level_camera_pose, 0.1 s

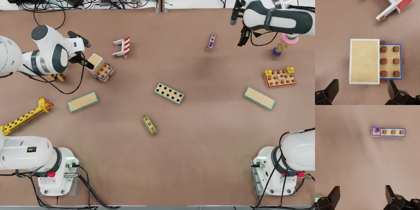R 416 837 672, 3 100 2, 31 -3 95, 82. L -398 931 586, 14 97 21, 84 -1 -54, 88. Camera 1038, -1 94 35, 100 1 0
R604709418503600502531497595082 L400733397514597521584499446088

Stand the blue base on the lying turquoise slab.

R604709417500600500530500595082 L401737398514597521584499446088
